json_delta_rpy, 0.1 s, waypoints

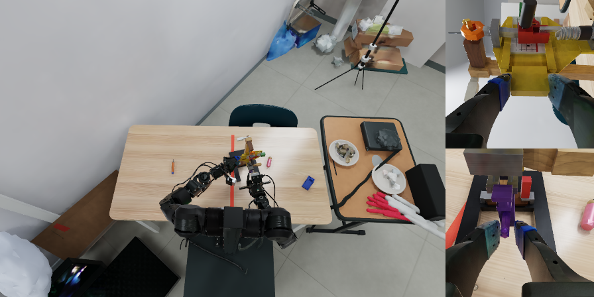R 334 -102 81, 90 22 -37, 25 -97 3, 13. L 351 -30 225, 57 -82 0, -3 -2 -100, 34. Camera -160 24 1328, 46 2 -89, 4 -100 0

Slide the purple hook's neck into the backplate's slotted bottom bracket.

{"right": {"position": {"x": 8.2, "y": 2.0, "z": 2.0}, "rotation": {"roll": -0.1, "pitch": 0.1, "yaw": 0.1}, "grip": 0.00}, "left": {"position": {"x": 0.0, "y": 0.0, "z": 0.4}, "rotation": {"roll": 0.4, "pitch": 0.3, "yaw": 0.3}, "grip": 0.00}}
